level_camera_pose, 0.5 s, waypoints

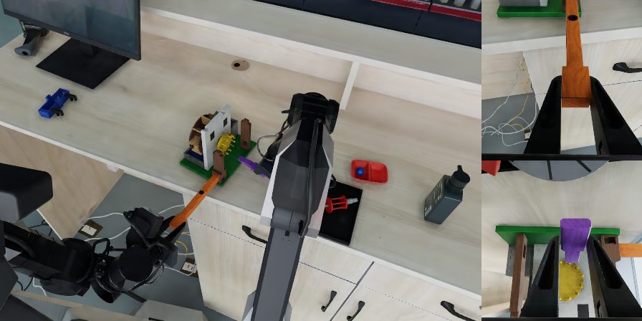R 56 658 513, -47 85 25, -48 0 -88, 21. L -123 675 375, 52 26 82, 84 1 -54, 22. Camera 704, 1 78 63, 100 -2 0
R514664378453585525452500412021 L469669344552526582584501446022

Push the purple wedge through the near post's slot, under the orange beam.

R514664378454585525453500412010 L471668347552526581584500446010
